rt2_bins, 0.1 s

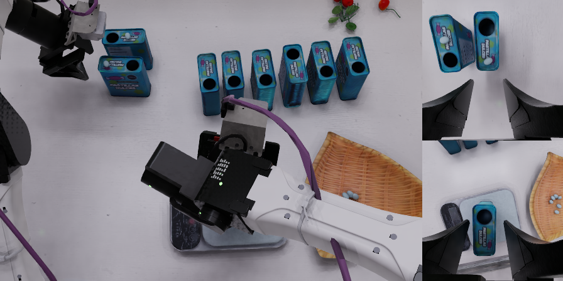R 247 9 125, 64 -15 -75, -19 -98 3, 61. L 473 291 101, 1 -63 -78, -100 3 -4, 55. Camera 1 13 855, 39 5 -92, 4 -100 -4

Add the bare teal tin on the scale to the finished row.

0 128 128 128 128 128 128 74 128 128 128 128 128 128 99
